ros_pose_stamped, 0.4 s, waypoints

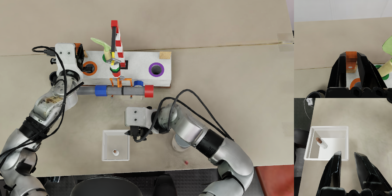R 246 3 75, -6 75 -66, 100 2 -6, 22. L 463 150 150, 94 -2 -35, -2 -100 1, 17. Camera 79 -54 924, 29 0 -96, 1 -100 0
right_pose: {position: {x: 0.2458, y: 0.0028, z: 0.0754}, orientation: {x: -0.646, y: -0.643, z: -0.266, w: 0.314}}
right_gripper: {position: 0.0217}
left_pose: {position: {x: 0.4632, y: 0.1503, z: 0.1501}, orientation: {x: 0.821, y: -0.008, z: 0.571, w: 0.009}}
left_gripper: {position: 0.0172}

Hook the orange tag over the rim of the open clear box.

right_pose: {position: {x: 0.2456, y: 0.0028, z: 0.0752}, orientation: {x: -0.646, y: -0.643, z: -0.266, w: 0.315}}
right_gripper: {position: 0.0221}
left_pose: {position: {x: 0.4632, y: 0.1505, z: 0.1666}, orientation: {x: 0.822, y: -0.006, z: 0.570, w: 0.010}}
left_gripper: {position: 0.0000}
